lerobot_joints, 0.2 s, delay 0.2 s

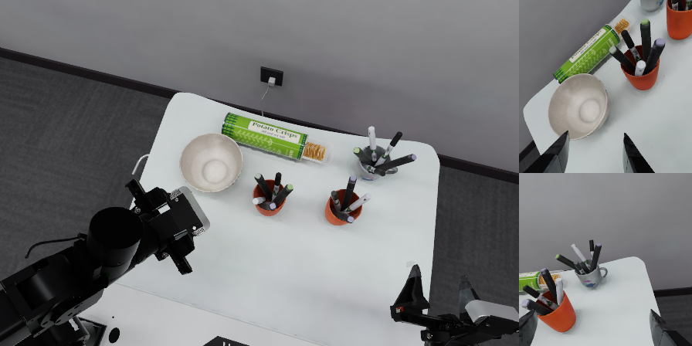R joints 4 3 0 -7 -1 13, 241 -287 203, 98 8 -20, 3 -97 -23, 88. L joints -32 52 27 -9 -5 23, 263 149 202, 70 -38 -60, -66 -67 -34, 42. Camera 154 0 780, 32 7 -94, 22 -98 0
{"right_j1.pos": 3.9, "right_j2.pos": 2.6, "right_j3.pos": -0.1, "right_j4.pos": -6.9, "right_j5.pos": -1.1, "right_j6.pos": 12.7, "right_grip.pos": 100, "left_j1.pos": -31.8, "left_j2.pos": 52.3, "left_j3.pos": 26.7, "left_j4.pos": -8.8, "left_j5.pos": -5.1, "left_j6.pos": 23.3, "left_grip.pos": 48}

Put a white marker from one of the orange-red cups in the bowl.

{"right_j1.pos": 3.9, "right_j2.pos": 2.6, "right_j3.pos": -0.1, "right_j4.pos": -6.9, "right_j5.pos": -1.1, "right_j6.pos": 12.7, "right_grip.pos": 100, "left_j1.pos": -40.0, "left_j2.pos": 86.5, "left_j3.pos": 63.0, "left_j4.pos": -40.4, "left_j5.pos": -8.1, "left_j6.pos": 39.7, "left_grip.pos": 34}
